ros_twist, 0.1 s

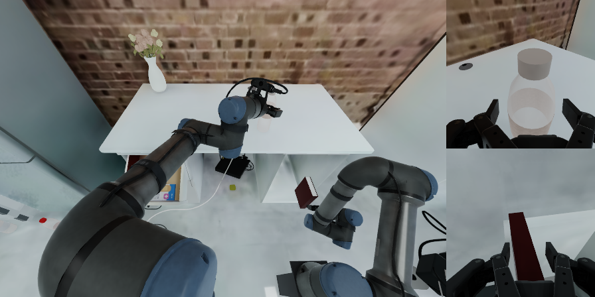R 405 -540 -551, 50 15 -85, 0 99 17, 52. L 589 -130 128, 69 -59 -42, -65 -76 0, 87. Camera 3 74 529, 65 -1 -76, -1 -100 0

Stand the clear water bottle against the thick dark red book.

right_twist: {linear: {x: 0.000, y: 0.000, z: 0.000}, angular: {x: 0.00, y: 0.00, z: 0.00}}
right_gripper: {position: 0.011}
left_twist: {linear: {x: -0.001, y: 0.007, z: 0.003}, angular: {x: 0.00, y: 0.00, z: 0.00}}
left_gripper: {position: 0.046}
